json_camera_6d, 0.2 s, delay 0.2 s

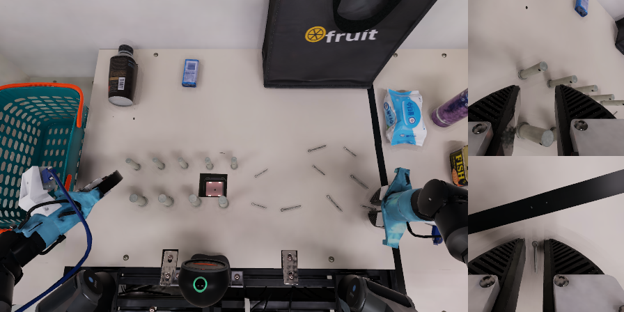R 339 126 667, 4 21 98, -27 94 -19, 17. L -271 52 609, 36 -47 80, 78 -32 -54, 32. Camera 691, -1 -29 -96
{"right": {"position": [0.339, 0.126, 0.667], "rotation": [0.963, 0.252, -0.093, -0.265, 0.945, -0.192], "gripper": 0.017}, "left": {"position": [-0.271, 0.052, 0.609], "rotation": [-0.507, -0.823, -0.255, 0.782, -0.315, -0.538], "gripper": 0.032}}

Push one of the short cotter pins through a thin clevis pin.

{"right": {"position": [0.336, 0.127, 0.670], "rotation": [0.961, 0.262, -0.084, -0.274, 0.941, -0.201], "gripper": 0.016}, "left": {"position": [-0.271, 0.052, 0.609], "rotation": [-0.507, -0.823, -0.255, 0.782, -0.315, -0.538], "gripper": 0.033}}
